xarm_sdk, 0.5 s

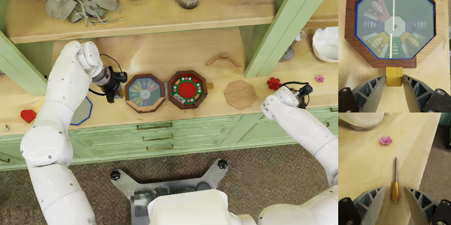R 460 -541 211, 29 -65 -70, -91 -41 0, 35. L 557 186 235, -1 -26 -97, -100 1 1, 26. Camera 89 35 1233, 34 -4 -94, -11 -99 0
right.set_servo_cartesian([460.2, -541.1, 210.7, -179.9, -45.2, -65.9])
right.set_gripper_position(340)
left.set_servo_cartesian([557.0, 185.7, 235.2, 179.6, -15.1, -90.3])
left.set_gripper_position(255)

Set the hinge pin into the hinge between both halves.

right.set_servo_cartesian([458.1, -540.7, 220.3, -180.1, -45.1, -65.5])
right.set_gripper_position(0)
left.set_servo_cartesian([557.1, 185.9, 235.2, 179.7, -15.0, -90.2])
left.set_gripper_position(0)
